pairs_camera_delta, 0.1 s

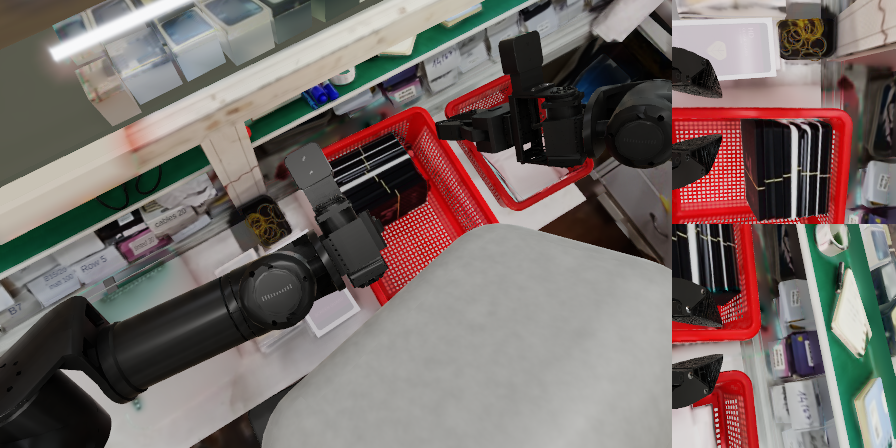R 195 -177 853, -40 -23 89, 88 -38 30, 28. L 23 22 778, 3 -2 100, 88 -48 -3, 37. Camera 889, 0 -29 -96

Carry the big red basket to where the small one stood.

R: position x=-5 y=-2 z=-2 rotation rx=+0.2 ry=+0.0 rz=+0.0 grip=+1 | L: position x=+5 y=-1 z=+5 rotation rx=+0.0 ry=+0.1 rz=-0.1 grip=-1
